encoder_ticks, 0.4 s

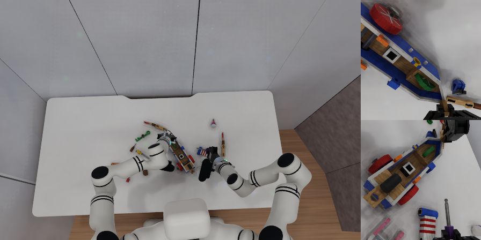R joints 59 85 -4 101 -1 -52 -123, 375 -121 66, 59 20 -78, 80 -22 55, 12. L joints -58 -105 -41 -69 -31 57 -60, 459 67 67, 49 -11 -86, 22 97 0, 12. Camera 68 22 1350, 34 -1 -94, -3 -100 0
2719,3018,2003,3193,2032,1452,645,12,1391,849,1580,1264,1698,2702,1362,12

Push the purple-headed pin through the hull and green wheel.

2752,3086,1994,2862,1770,1810,613,0,1391,849,1580,1264,1698,2702,1362,0
